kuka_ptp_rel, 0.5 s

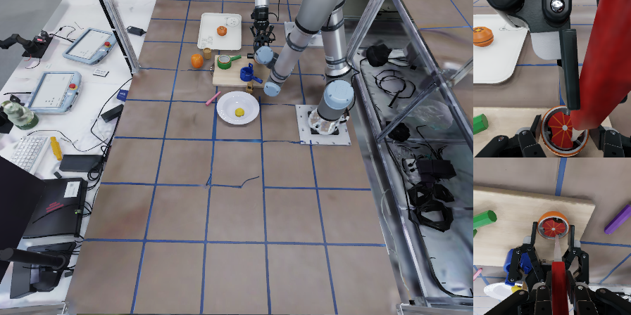R joints 91 -102 139 -124 -53 -278, 310 -73 140, -8 60 -80, -99 -13 0, 18. L joints -110 -118 -139 9 45 -299, 317 -81 47, 0 -77 -64, -100 -1 0, 58. Camera 462 1122 1000, -2 -48 -88, -100 -1 3

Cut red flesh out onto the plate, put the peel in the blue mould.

R: PTP_REL {A1 2.02, A2 -1.24, A3 -0.87, A4 -0.13, A5 -1.98, A6 3.10}
R: GRIP(0.0)
L: PTP_REL {A1 0.00, A2 0.04, A3 0.00, A4 0.14, A5 -0.10, A6 0.00}
L: GRIP(17.9)
